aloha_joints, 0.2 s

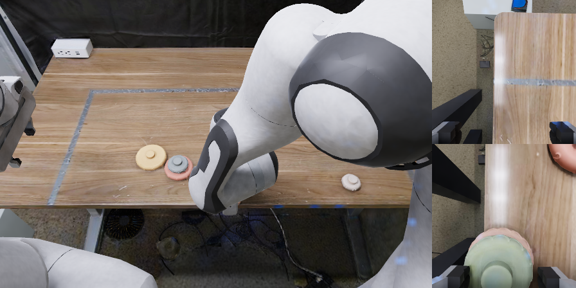R joints 55 21 -11 -150 18 169 -19, 327 14 48, 1 -1 -100, 100 0 1, 58. L joints -14 -17 51 -151 20 139 -25, 342 487 224, 0 0 -100, 100 0 0, 77. Camera -98 54 781, 62 -1 -79, -2 -100 0
[-0.247, -0.289, 0.891, -2.639, 0.341, 2.426, -0.428, 0.99, 0.955, 0.364, -0.196, -2.610, 0.321, 2.957, -0.336, 0.74]

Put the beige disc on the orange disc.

[-0.247, -0.289, 0.891, -2.639, 0.341, 2.426, -0.428, 1.00, 1.015, 0.240, -0.283, -2.654, 0.235, 2.877, -0.276, 0.74]
